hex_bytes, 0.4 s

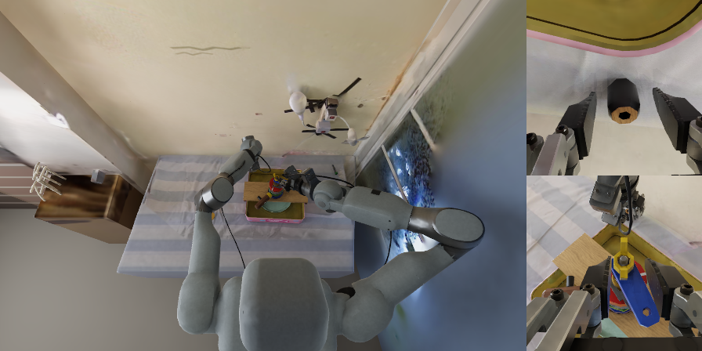R 62 1007 471, -46 71 54, 77 1 64, 31. L -99 1274 696, -10 94 33, -96 0 -29, 46. Camera 1293, -1 90 43, 100 1 0

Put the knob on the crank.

800800800800800800ADE7F980C8047F97FC800E7B
